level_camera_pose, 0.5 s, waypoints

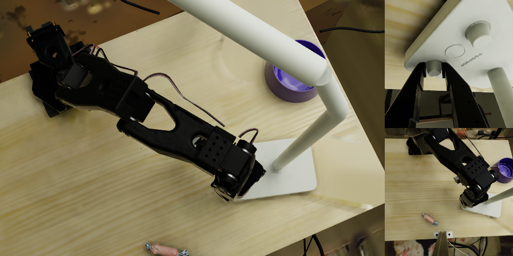R 69 823 83, 8 100 -5, 71 -2 71, 11. Camera 850, 0 98 19, 100 0 0
R517706271508600495571498571011

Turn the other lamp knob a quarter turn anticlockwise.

R517706271508600495544501590006
